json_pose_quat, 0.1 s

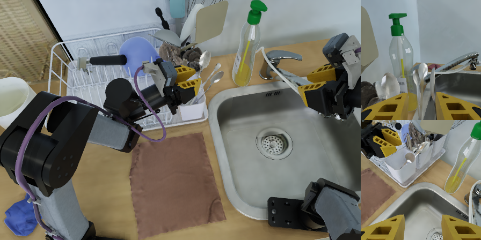R 210 -249 431, 65 57 -51, 66 -75 1, 30. L 328 -42 347, 29 -95 12, -95 -30 -4, 22. Camera -74 21 882, 48 -2 -88, -14 -99 -5
{"right": {"position": [0.210, -0.249, 0.431], "rotation": [0.173, -0.811, -0.309, -0.465], "gripper": 0.030}, "left": {"position": [0.328, -0.042, 0.347], "rotation": [0.434, 0.526, -0.402, 0.611], "gripper": 0.022}}

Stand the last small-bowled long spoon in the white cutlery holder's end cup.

{"right": {"rotation": [0.172, -0.811, -0.310, -0.465]}, "left": {"position": [0.316, -0.011, 0.377], "rotation": [0.437, 0.503, -0.408, 0.624]}}
